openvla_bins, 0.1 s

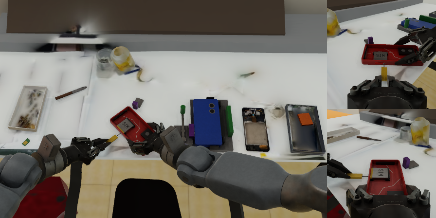R -85 74 1090, -57 -24 78, 74 -56 37, 84. L -179 105 1065, 62 -18 76, 68 62 -40, 13. Camera 965, 0 -54 -84

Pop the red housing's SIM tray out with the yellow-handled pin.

128 128 128 128 128 128 105 130 126 129 128 128 128 0
